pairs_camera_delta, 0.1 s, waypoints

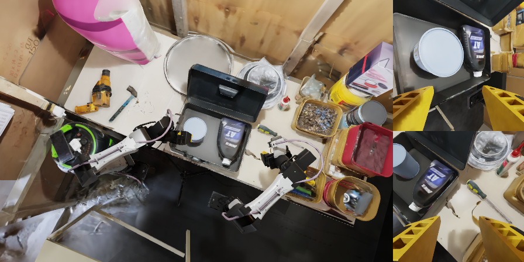R 328 87 1192, -21 -39 90, 94 -34 7, 57. L -56 22 1258, 71 4 71, 69 16 -70, 74. Camera 1419, 0 -18 -98

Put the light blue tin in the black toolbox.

R: position x=+0 y=+0 z=+0 rotation rx=+0.0 ry=+0.3 rz=-0.2 grip=+1 | L: position x=+10 y=-1 z=+8 rotation rx=+9.2 ry=-11.3 rz=+8.2 grip=-1
